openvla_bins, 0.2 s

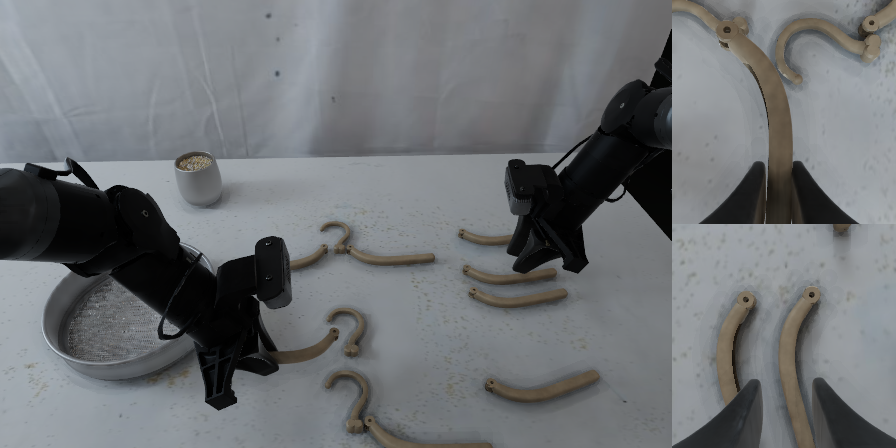R 251 43 618, -33 71 62, 5 -64 76, 29. L -78 147 500, 46 65 61, 13 63 -77, 12. Camera 485, -1 -77 -64

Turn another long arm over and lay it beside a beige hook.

126 131 131 128 128 130 77 126 132 132 129 129 127 0
